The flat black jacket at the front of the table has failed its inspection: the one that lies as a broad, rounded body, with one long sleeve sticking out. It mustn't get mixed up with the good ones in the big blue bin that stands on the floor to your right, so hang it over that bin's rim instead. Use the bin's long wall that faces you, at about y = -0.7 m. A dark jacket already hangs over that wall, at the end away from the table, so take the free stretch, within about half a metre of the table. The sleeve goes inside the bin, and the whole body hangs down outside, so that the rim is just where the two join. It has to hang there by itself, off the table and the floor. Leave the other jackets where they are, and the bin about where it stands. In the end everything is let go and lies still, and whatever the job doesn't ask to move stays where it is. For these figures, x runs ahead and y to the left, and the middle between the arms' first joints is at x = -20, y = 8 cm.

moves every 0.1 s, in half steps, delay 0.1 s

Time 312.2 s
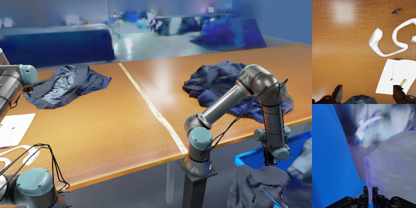C529 R682760508497600509505510401010 L329615475483588545407500464088

R488538521492496497490
R491536520492496497490
R492532518494496498490
R493530519494498498490
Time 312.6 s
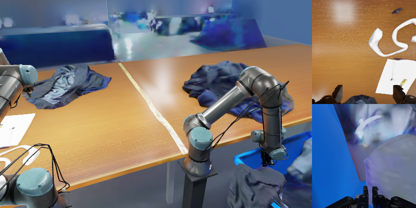C529 R681764510498600506506506400010 L329615475483588545407500464088

R494526517
R495524515496498499490
R495522513
R495520513496498499490
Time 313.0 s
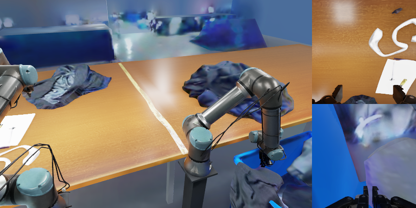C529 R680767512499600504507504400010 L329615475483588545407500464088

R496520511
R496518511
R497516509496498499490
R497514509
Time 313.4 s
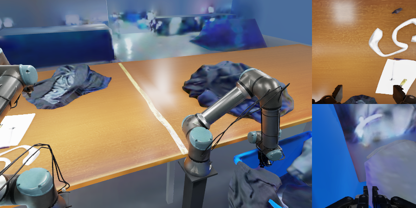C529 R679769513499600503508503400010 L329615475483588545407500464088

R497512509
R499512508
R499510508
R499510508
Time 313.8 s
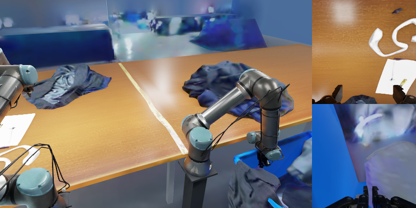C529 R679770514499600502508502400010 L329615475483588545407500464088

R500510506498498499490
R500510506
R498510506
R498508506
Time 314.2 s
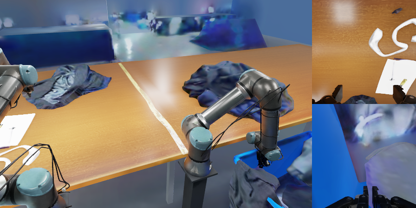C529 R679771514499600501509501400010 L329615475483588545407500464088

R498508506
R497508508
R499510508
R499510508498500499490
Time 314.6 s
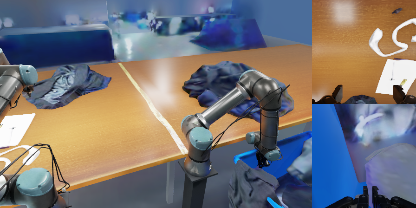C529 R678772514499600501509501400010 L329615475483588545407500464088

R500508506
R501506504
R501504504
R501504503
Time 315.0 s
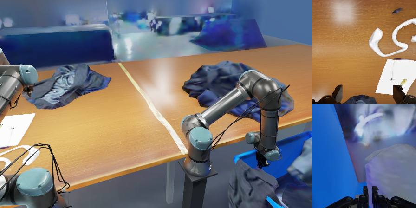C529 R678773515500600500509500400010 L329615475483588545407500464088

R499502502
hold
hold
hold
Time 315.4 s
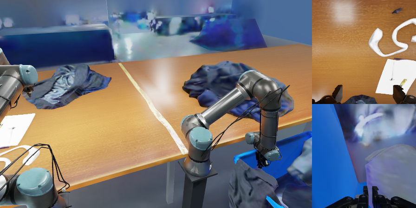C529 R678773515500600500509500400010 L329615475483588545407500464088

hold
R500500500500498500518
R500500500500498500518
R500500500500498500518
R500500500500500500518
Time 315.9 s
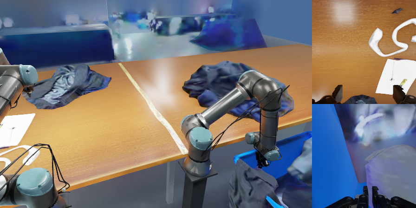C529 R678773515500600500510500400015 L329615475483588545407500464088

R498500499500500500513
hold
hold
hold
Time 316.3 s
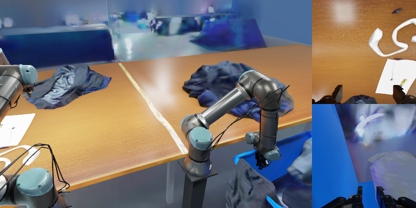C529 R678773515500600500510500400028 L329615475483588545407500464088

hold
hold
hold
hold
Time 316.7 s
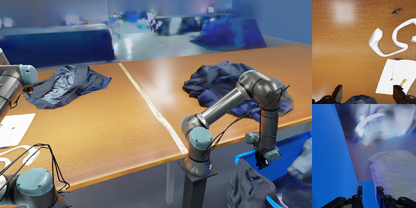C529 R678773515500600500510500400028 L329615475483588545407500464088

R503488499500500500506
R503476499500500500506
R503464499500500500506
R500456500500500500506
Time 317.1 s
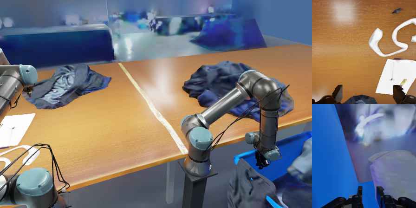C529 R678772515500600500510500400032 L329615475483588545407500464088

R500452500
R500450500
R500454500
R500454500500500500527
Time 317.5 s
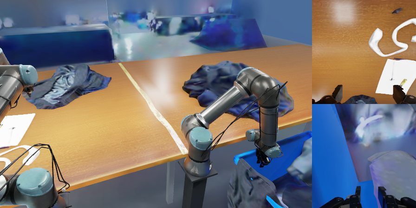C529 R678766515500600500510500400034 L329615475483588545407500464088

R500454500500500500527
R500452500500500500527
R500450500500500500527
R500450500500500500515
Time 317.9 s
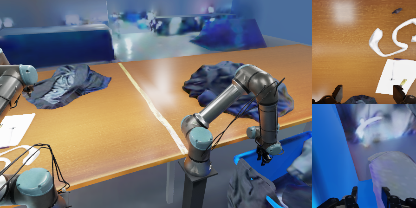C529 R678761515500600500510500400060 L329615475483588545407500464088

R498450499
R498454499
R498454499500500500526
R500452500500500500526
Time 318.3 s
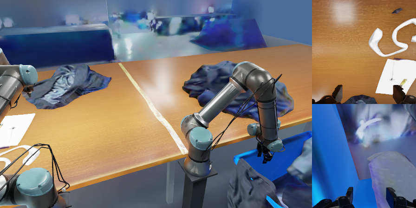C529 R678755515500600500509500400061 L329615475483588545407500464088

R500452500500500500527
R500450500500500500527
R500450500500500500515
R500450500
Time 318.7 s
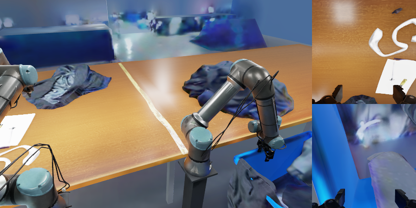C529 R678749515500600500509500400087 L329615475483588545407500464088

R498454499
R498466499
R498478499
R500488500
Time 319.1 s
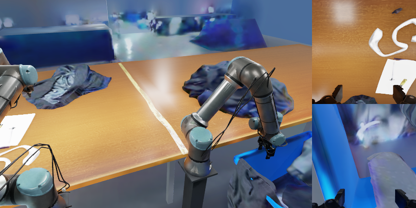C529 R678744515500600500509500400087 L329615475483588545407500464088

R500494500
hold
hold
hold
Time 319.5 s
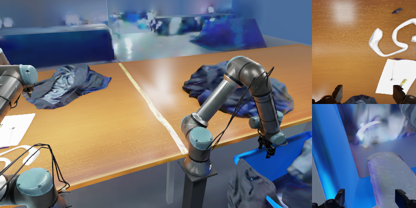C529 R678743515500600500509500400087 L329615475483588545407500464088

hold
hold
hold
hold
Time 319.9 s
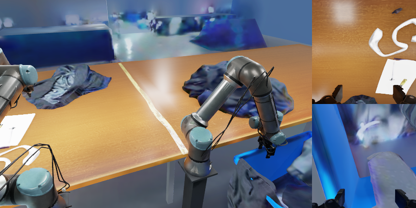C529 R678743515500600500509500400087 L329615475483588545407500464088

hold
hold
hold
hold
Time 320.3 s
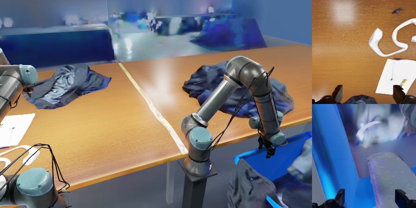C529 R678743515500600500509500400087 L329615475483588545407500464088

hold
hold
hold
hold
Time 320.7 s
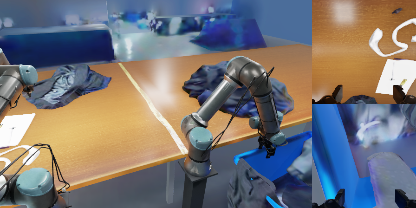C529 R678743515500600500509500400087 L329615475483588545407500464088

done
